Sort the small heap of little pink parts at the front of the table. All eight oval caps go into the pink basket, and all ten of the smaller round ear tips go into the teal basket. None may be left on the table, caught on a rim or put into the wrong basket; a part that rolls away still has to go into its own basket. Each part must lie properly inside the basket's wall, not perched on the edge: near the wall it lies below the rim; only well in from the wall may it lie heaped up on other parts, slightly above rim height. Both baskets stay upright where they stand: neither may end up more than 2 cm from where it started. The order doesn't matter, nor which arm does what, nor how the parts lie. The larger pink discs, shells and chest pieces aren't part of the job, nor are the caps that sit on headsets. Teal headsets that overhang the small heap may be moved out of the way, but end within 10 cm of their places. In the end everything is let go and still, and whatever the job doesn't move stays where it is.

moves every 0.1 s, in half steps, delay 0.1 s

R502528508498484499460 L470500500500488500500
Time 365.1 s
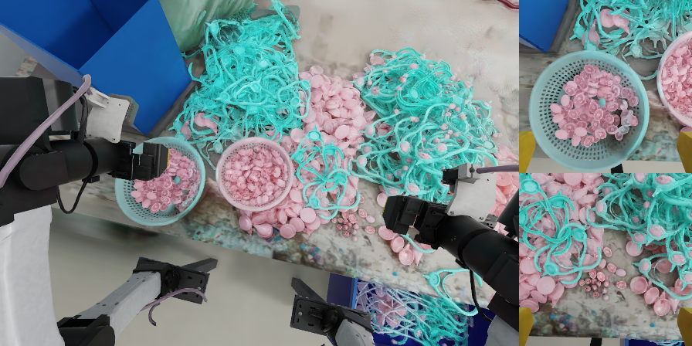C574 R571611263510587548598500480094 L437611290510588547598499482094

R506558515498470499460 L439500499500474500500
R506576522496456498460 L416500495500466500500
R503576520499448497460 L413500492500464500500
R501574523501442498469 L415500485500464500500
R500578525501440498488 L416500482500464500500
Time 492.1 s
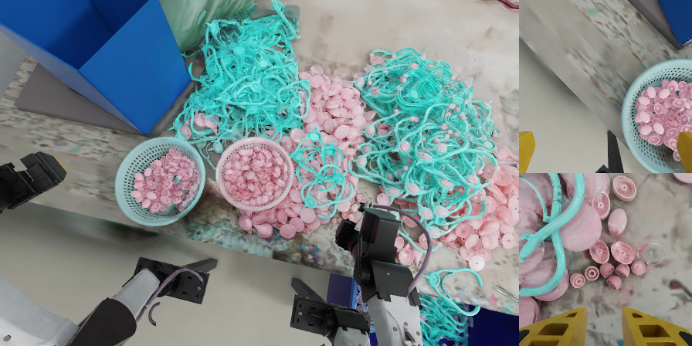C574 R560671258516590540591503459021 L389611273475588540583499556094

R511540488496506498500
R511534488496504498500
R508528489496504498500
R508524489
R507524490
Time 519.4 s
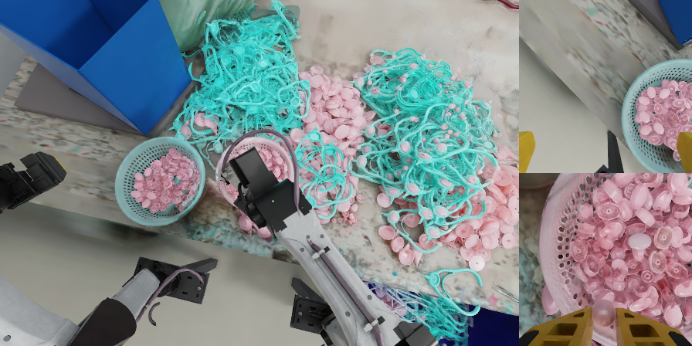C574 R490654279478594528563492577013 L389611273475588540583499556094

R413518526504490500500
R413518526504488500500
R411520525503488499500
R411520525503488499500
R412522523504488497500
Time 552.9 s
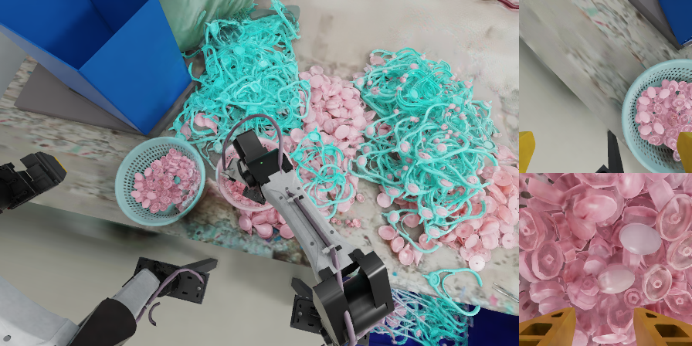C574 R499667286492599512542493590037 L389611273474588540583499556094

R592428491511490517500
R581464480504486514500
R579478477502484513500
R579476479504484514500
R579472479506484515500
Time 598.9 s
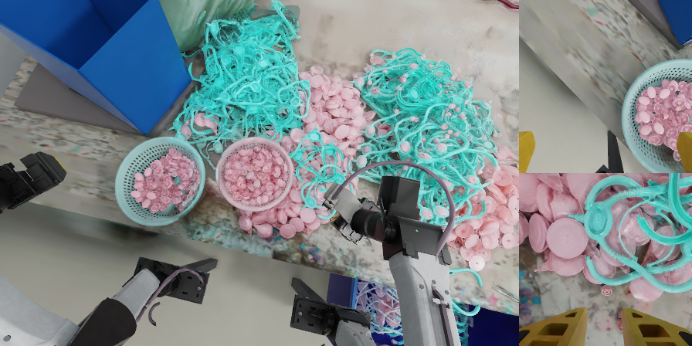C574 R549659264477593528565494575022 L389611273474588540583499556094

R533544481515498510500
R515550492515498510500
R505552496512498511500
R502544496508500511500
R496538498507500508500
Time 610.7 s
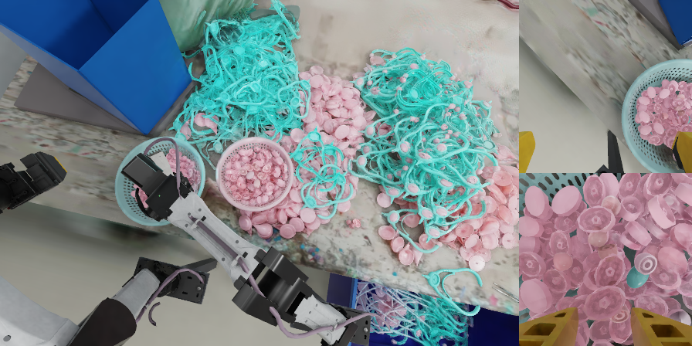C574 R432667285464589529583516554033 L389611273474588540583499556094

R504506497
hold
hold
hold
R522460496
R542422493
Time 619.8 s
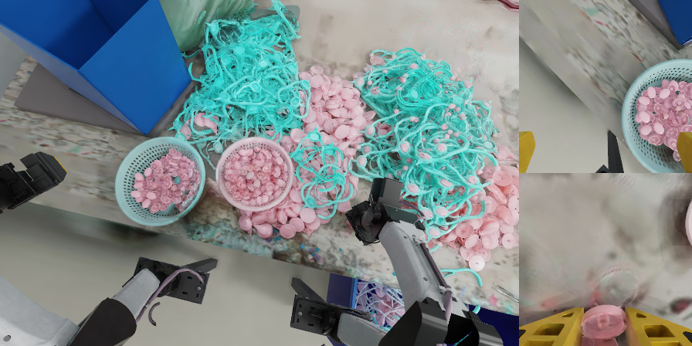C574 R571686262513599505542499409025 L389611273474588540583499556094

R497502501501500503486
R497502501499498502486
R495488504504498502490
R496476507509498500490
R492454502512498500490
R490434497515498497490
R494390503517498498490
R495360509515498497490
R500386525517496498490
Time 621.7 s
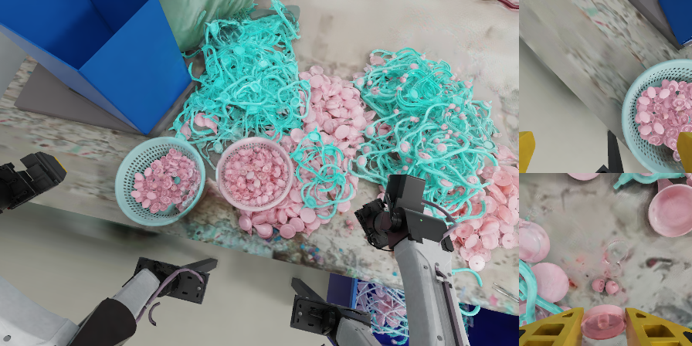C574 R570666261514598512543505410025 L389611273474588540583499556094

hold
R473476512500484500490
R446450523500468500490
R429444534503458499490
R428454536503458499490
R438472526500464500490
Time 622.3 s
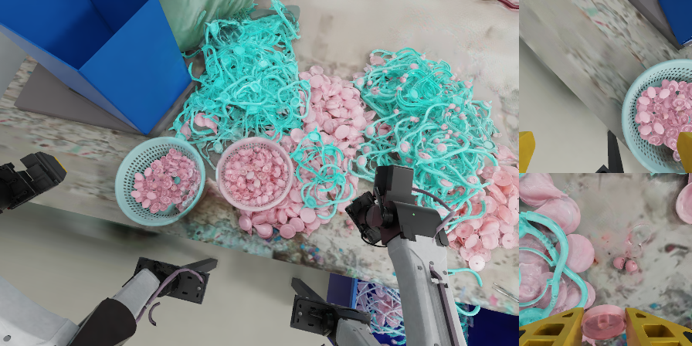C574 R559658266511598515560506420025 L389611273474588540583499556094

R437486525500466500490
R433498527498464499490
R434504525496468500490
R434510525494466499490
R430512528494466499490
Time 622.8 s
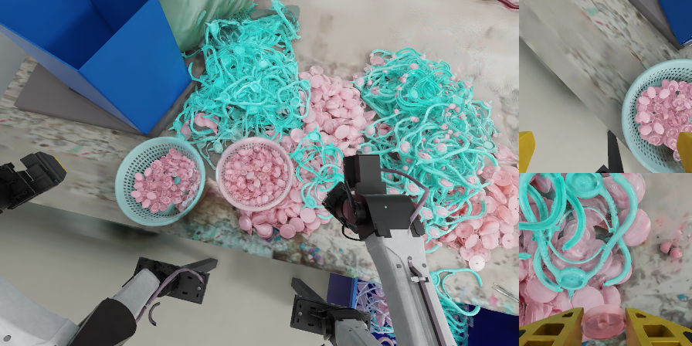C574 R545654272507598520577508436025 L389611273474588540583499556094

R436512526494466499490
R433512527494466499490
R430512528495464497490
R434512525495466497490
R433514527495466497490
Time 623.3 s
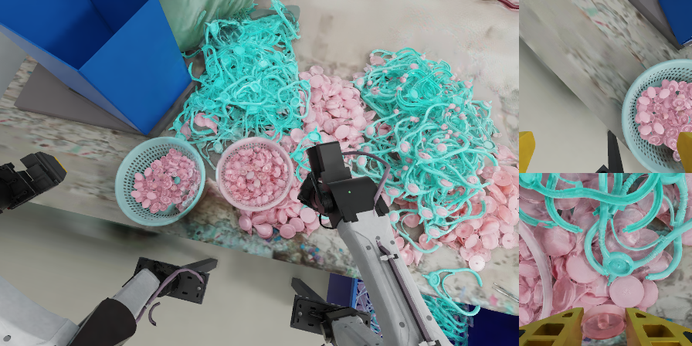C574 R531654277503598521588507454025 L389611273474588540583499556094

R431514531496464498490
R436516526495466497490
R434520525495464497490
R430524528495462497490
R434528525495464497490
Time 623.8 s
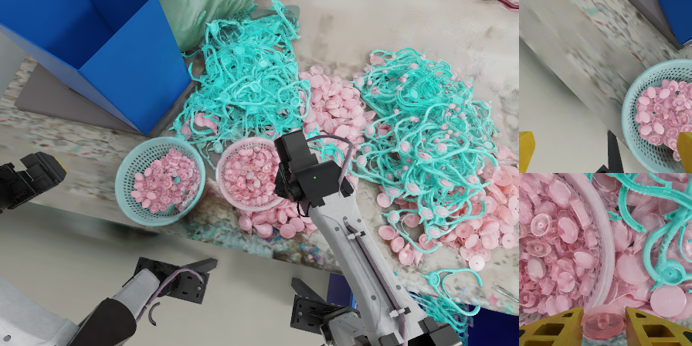C574 R514654284498598521597507477025 L389611273474588540583499556094

R437544523495462497490
R442552523496462498490
R446556523496464498490
R466544513495474497490
R476544510496480498490
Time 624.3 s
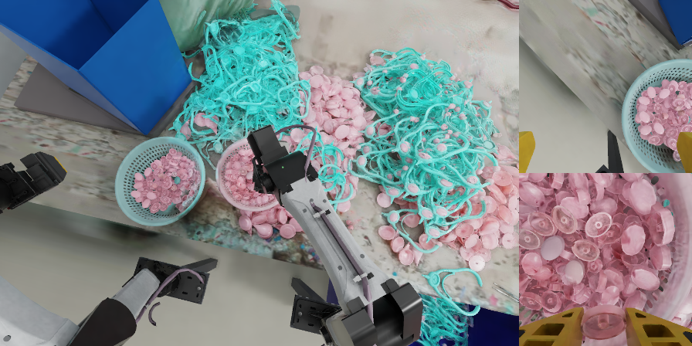C574 R504660287494598520600507497025 L389611273474588540583499556094

R483544511498486499490
R485550508496486498490
R489556499491488495490
R494556494491490495490
R495552493491492495490
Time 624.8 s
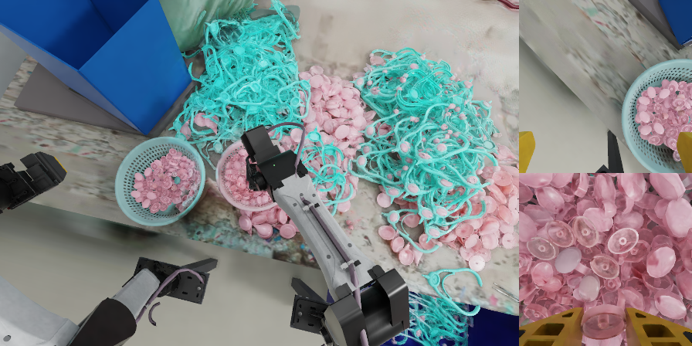C574 R500663291491597522600508505025 L389611273474588540583499556094

R499552490491492495490
R498556487489492496490
R500558488489492496490
R500554487489494494490
R504548484489494494514
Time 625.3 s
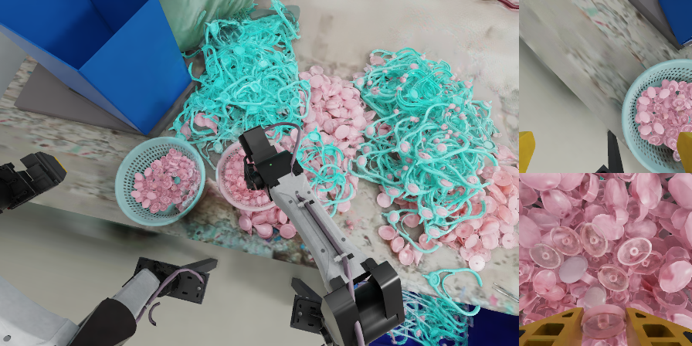C574 R498666292490597522599508508025 L389611273474588540583499556094

R504544484489496494512
R506542485489496494508
R506542485489496494500
R508542486489496494500
R505534487491498495500
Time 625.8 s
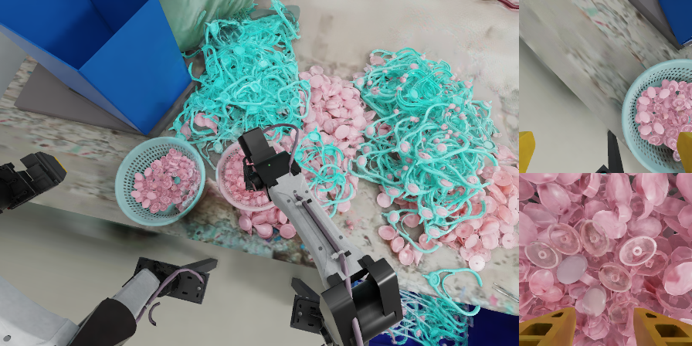C574 R498669291491598519599507510037 L389611273474588540583499556094

R502518492
R501506498
hold
hold
hold
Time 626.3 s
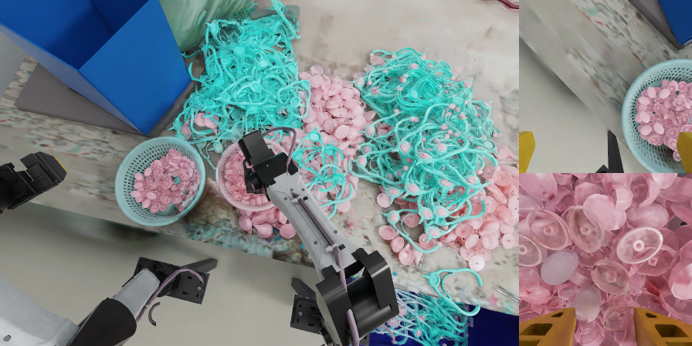C574 R498672290492598517599506510037 L389611273474588540583499556094

hold
R518460492500500500485
R536420483500498500485
R566398475504496500492
R581376485519494506500
R590394485522494505500
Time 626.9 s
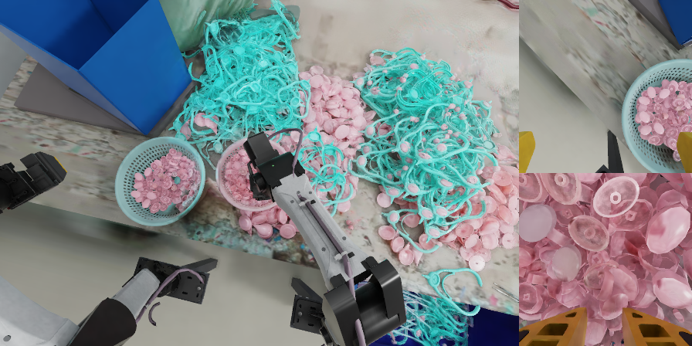C574 R504666284494599511599504512021 L389611273474588540583499556094

R592434468513492500500
R586468463506490497500
R585480460505490496500
R585478460508490498500
R585476462510490499500
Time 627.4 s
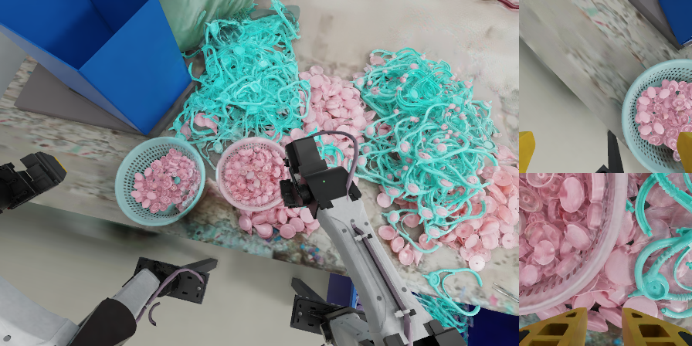C574 R524658277494598517599503515021 L389611273474588540583499556094

R584478463510490499500
R581482464510488499500
R581484464510488499500
R580484466512488500500
R578484465513488498500
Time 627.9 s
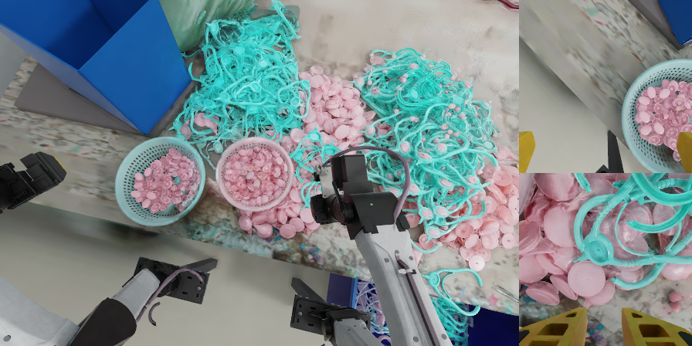C574 R540657270495598519598502518021 L389611273474588540583499556094

R576486464511486497500
R575496466511486497500
R573506467511486497500
R571514466510484499500
R556530471510484499500
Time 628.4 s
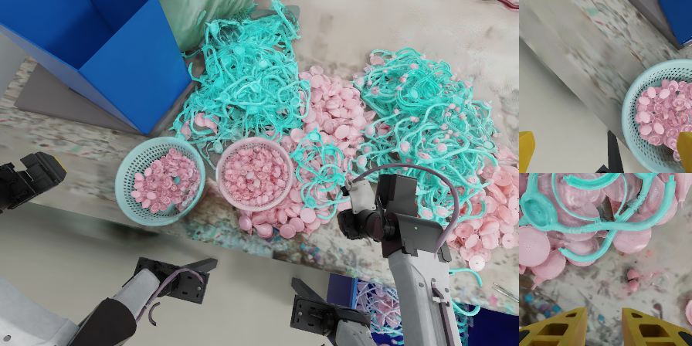C574 R558660261495598522598500522021 L389611273474588540583499556094

R546544477511484497500
R534552480508484498500
R522530485505488498500
R511528492505490498500
R505532498507494499500
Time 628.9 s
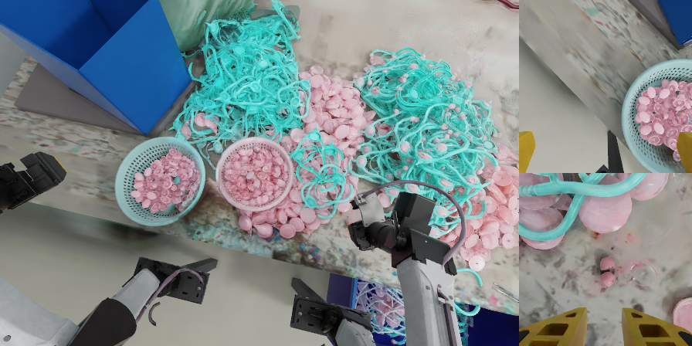C574 R565669258495597525596498528021 L389611273474588540583499556094

R503538495
R501534494502498501500
R502526496
R504520497
R504516497
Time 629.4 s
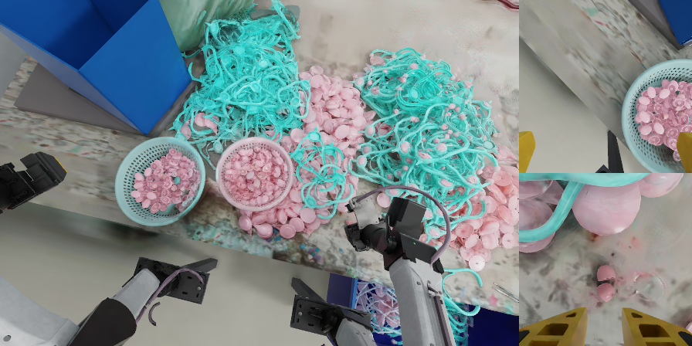C574 R565677258495596527595496532021 L389611273474588540583499556094

R504514497502500501500
R504510497
R504510497
R504512500502500501500
R504508497
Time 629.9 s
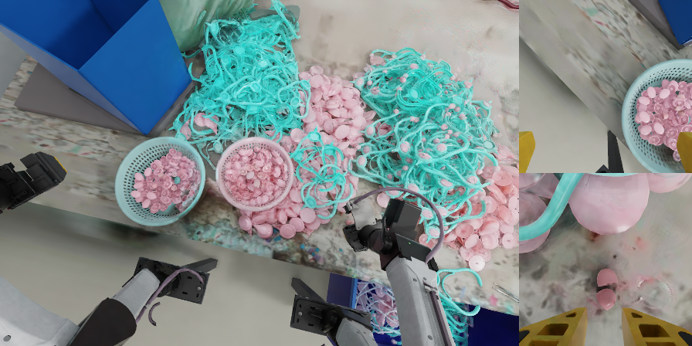C574 R565681258496596527594495533021 L389611273474588540583499556094

R504502497
R503498499
R504496500
R504496500
R504496500
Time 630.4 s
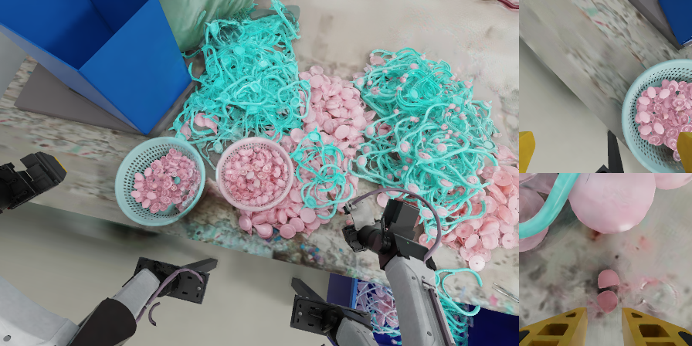C574 R565682257495596526594495534021 L389611273474588540583499556094

R502496501
R502496501
hold
hold
hold
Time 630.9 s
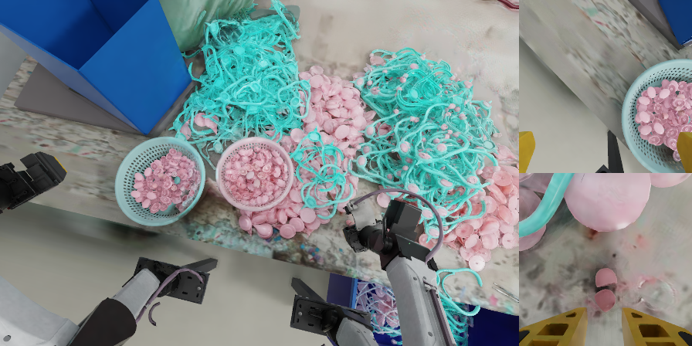C574 R565681257495596527594496533021 L389611273474588540583499556094

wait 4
R499506502499500502500
R498514504
R498516504498500504500
R496522500494500506500
R496526498493500505500
R498526499494500503500
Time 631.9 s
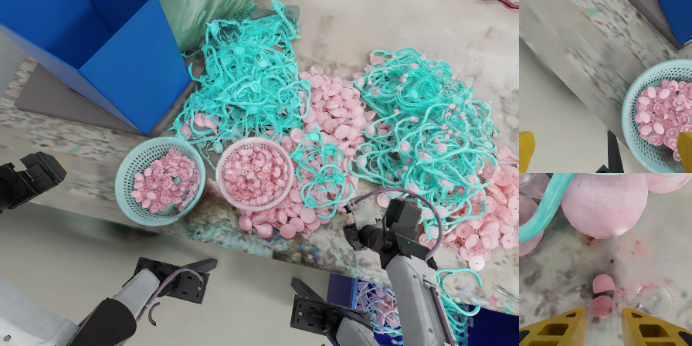C574 R565682258494596528594497533021 L389611273474588540583499556094

R498524499494500503500
R498526499494500503500
R498522499494500503500
R497518496495500502500
R497512496
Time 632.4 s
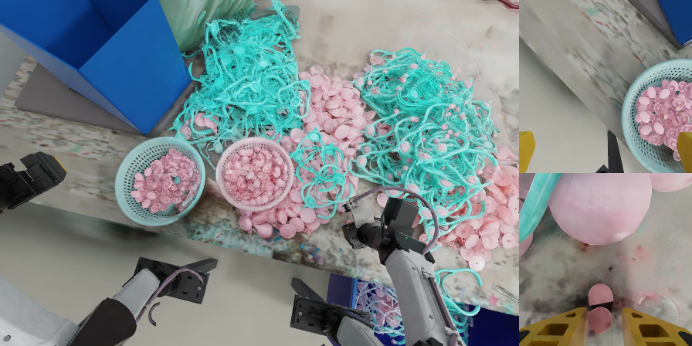C574 R566685259493596526594498533021 L389611273474588540583499556094

R497510496
R497510496
R497510496
R497510496
R499508497
R499504497
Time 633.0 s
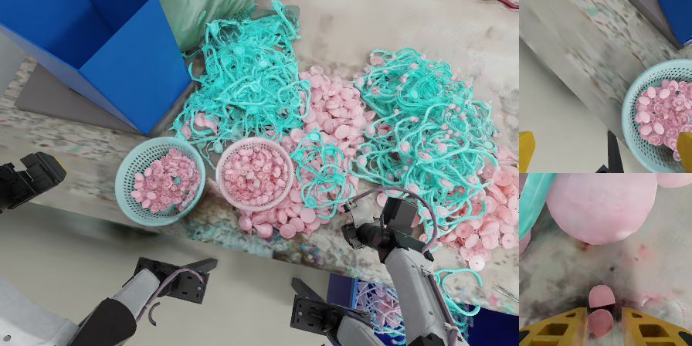C574 R566686259493596525594499533021 L389611273474588540583499556094

hold
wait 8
R501502498499500502488
R501502498499500502488
R499502497498498499494
hold
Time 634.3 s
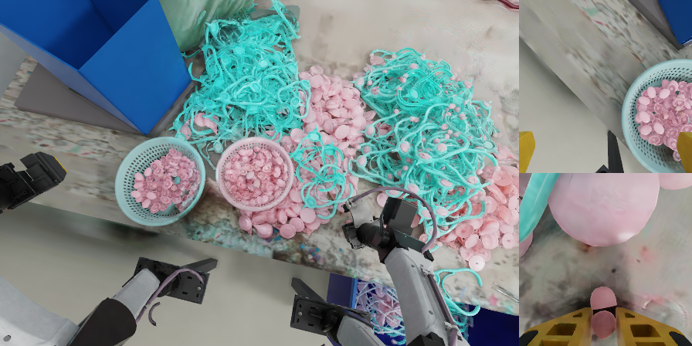C574 R565686259492596526594499533014 L389611273474588540583499556094

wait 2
R505488498503502499504
R509474500506502497500
R507454492510504494500
R504432484515504494500
R506390497517502493500
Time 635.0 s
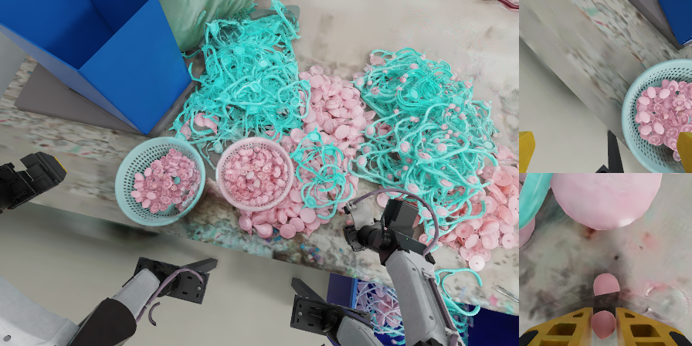C574 R565683256493597525595499532014 L389611273474588540583499556094

R508360507515502494500
R512384527517500493500
R519416540524500490500
R510456524516500495500
R507464517512500495500
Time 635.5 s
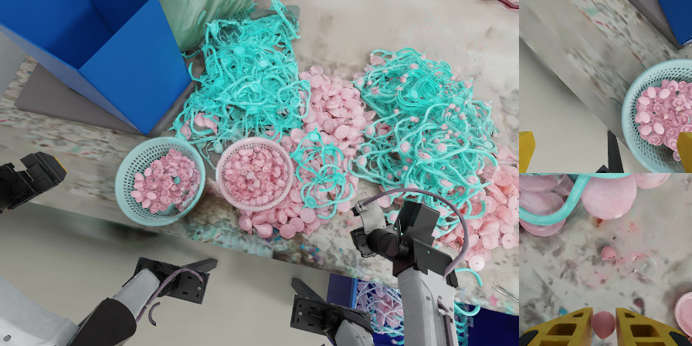C574 R565670255494596526595498531014 L389611273474588540583499556094

R507464517512500495500
R507464517512500495500
R507468517511500497500
R505478512508500498500
R502490505
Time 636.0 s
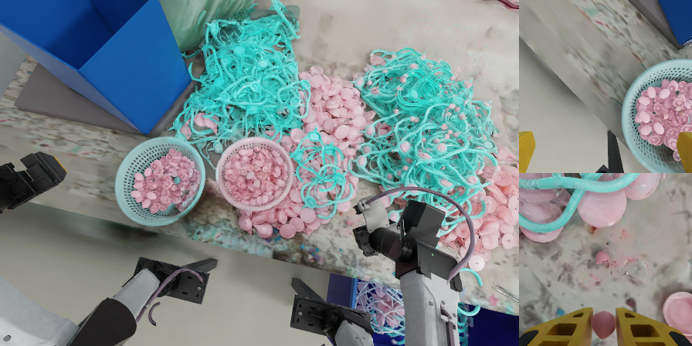C574 R566666256496595530595495531014 L389611273474588540583499556094

R499496502
hold
hold
R466470511501494503500
R432442520503490504500
R417440532507488504500
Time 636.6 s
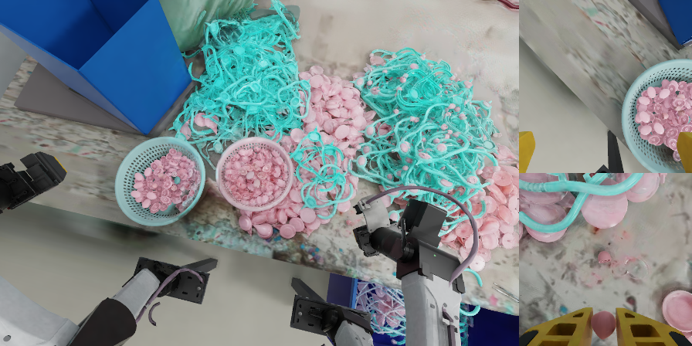C574 R564663257495596529594495533014 L389611273474588540583499556094

R417456532508494502500
R421476523501498503500
R421490521498500504500
R423496524499500502500
R423504524497500501500
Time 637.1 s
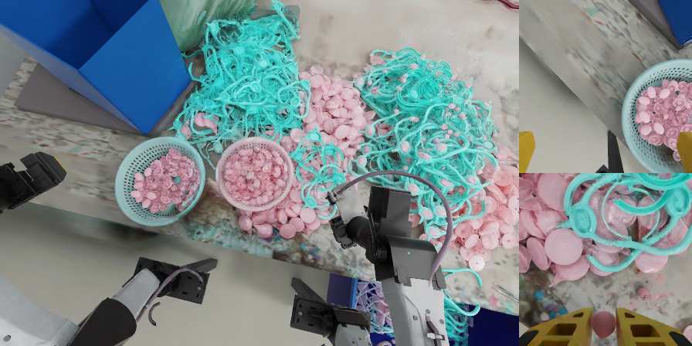C574 R544654263488594533590496544014 L389611273474588540583499556094

R423506529498500499500
R422508530500502500500
R422508530500502500500
R423510529498502499500
R423510529498500499500
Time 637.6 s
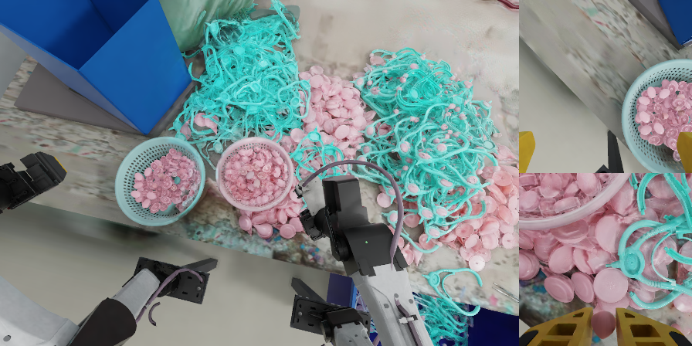C574 R528654267485593533587497550013 L389611273474588540583499556094

R422510530500500500500
R422510530501498498500
R420510530501498498500
R418510530501498498500
R418510530503498499500
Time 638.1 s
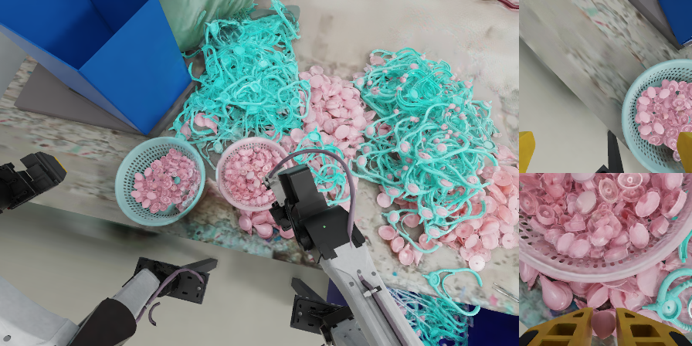C574 R510654273481593532583498555013 L389611273474588540583499556094

R418512530503498499500
R418512529501496498500
R416512529501496498500
R416512529501496498500
R416514529501496498500
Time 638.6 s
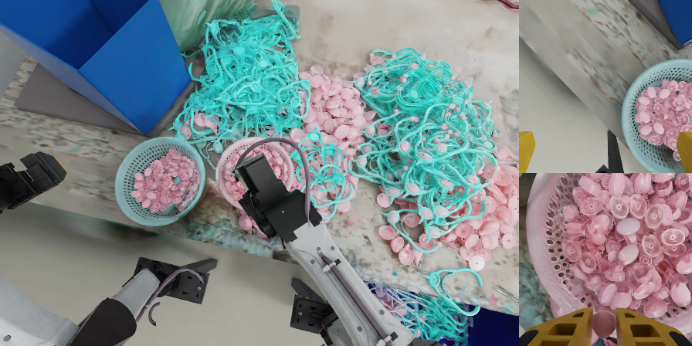C574 R493653278478592532580498561013 L389611273474588540583499556094

R416516529503496499500
R415518527501494498500
R413518526501494498500
R413518526502494496500
R415520522502494496500
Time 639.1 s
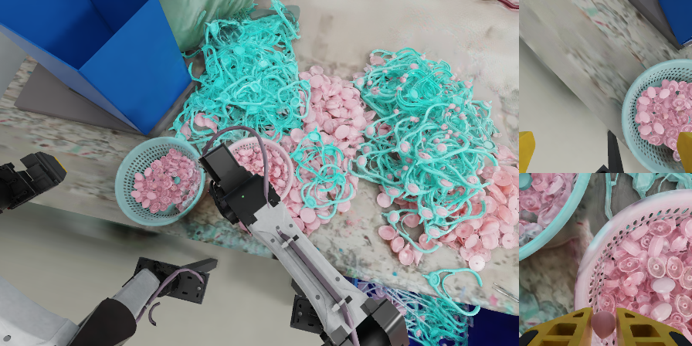C574 R475653284473591533575499566013 L389611273474588540583499556094

R415522522500494496500
R417524523500494496500
R415524522500494496500
R414526519500492496500
R413530521502492496500
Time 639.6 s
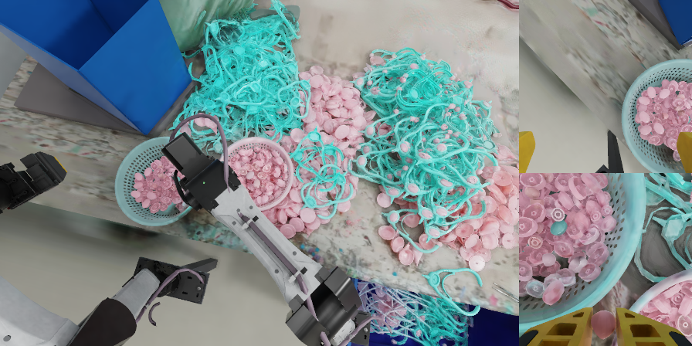C574 R455652290469590532570499571013 L389611273474588540583499556094

R413536521502492496500
R414542519500492496500
R423554515500492496500
R436562513500492496500
R451564506500494496500
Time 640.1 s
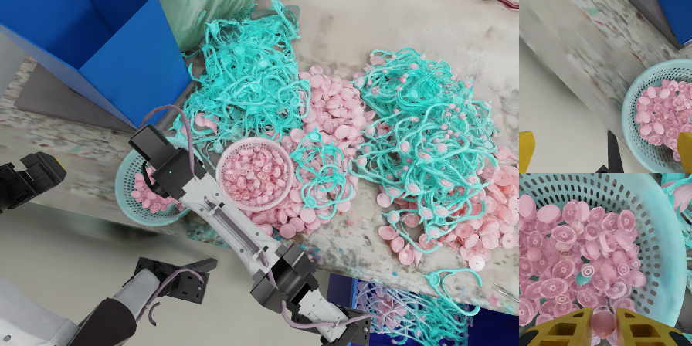C574 R441654295466589532566499575013 L389611273474588540583499556094

R460560503498494495500
R463552501500494496500
R467548498500494496500
R476546494498494495500
R479546493498494495500
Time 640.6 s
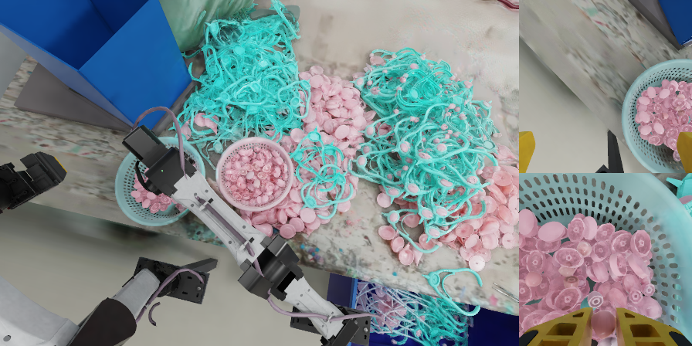C574 R434659298465588532565498576013 L389611273474588540583499556094

R481548492497494494500
R481552492497494494500
R482554490497494494500
R482554490497494494500
R482548490498494495514
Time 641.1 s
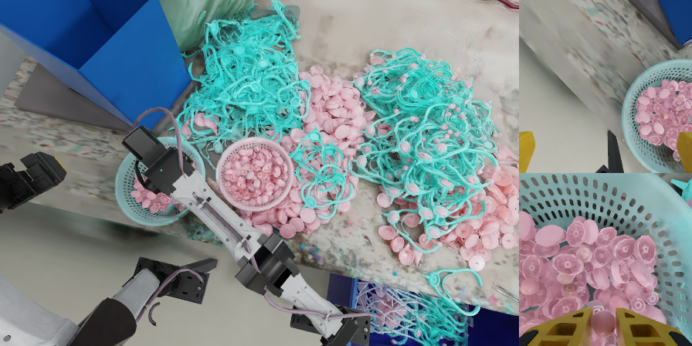C574 R434662298465588532564498577013 L389611273474588540583499556094

R482546490498496495512
R485542490498496495507
R486542488497496494500
R488542489497496494500
R488542489498496495500
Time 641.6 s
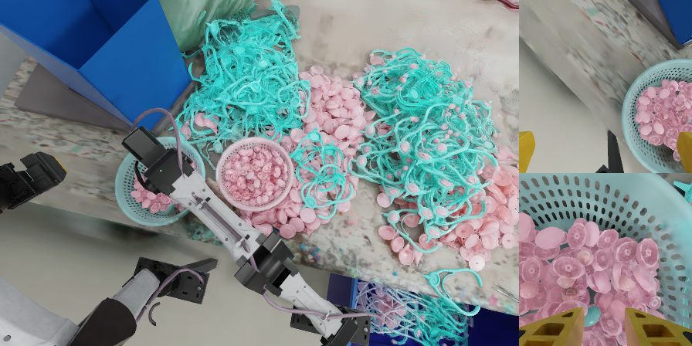C574 R432663299465588532564498577025 L389611273474588540583499556094

R492536489498498495500
R499526490498498495500
R503518495
R504514500
R506512501
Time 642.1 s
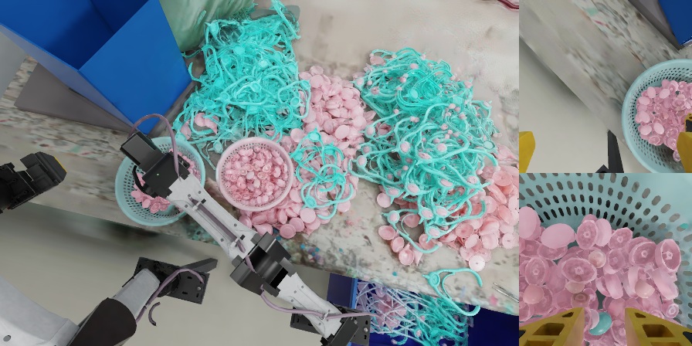C574 R430666297465588531562497579025 L389611273474588540583499556094

R504508500
R504502502
R503498504
R503496504
R501498503
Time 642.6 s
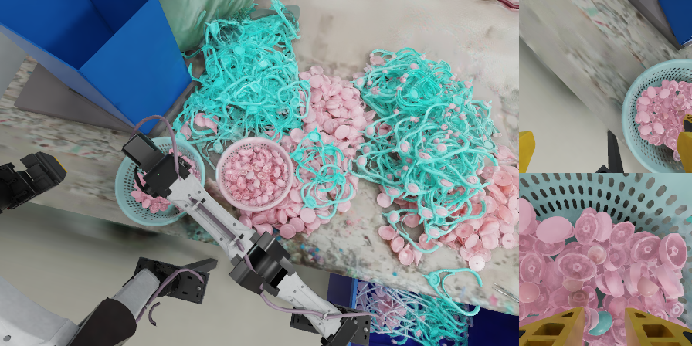C574 R431668296466589530562497579025 L389611273474588540583499556094

R501494503
R501494503
R501494503
R501494503
R499494502
R499494502
R522456498
R541418491
R562406482499504502500
R572390485503508506500
R577392487502512508500
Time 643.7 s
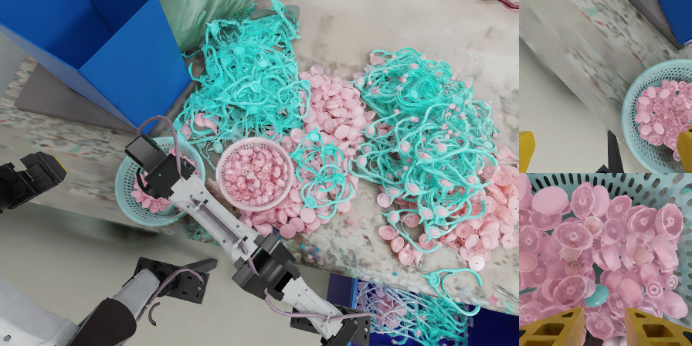C574 R437665293470592527562497578025 L389611273474588540583499556094

R581418485501514507500
R586446481499516506500
R588462477496518503500
R588466477496520503500
R587466479497520505500
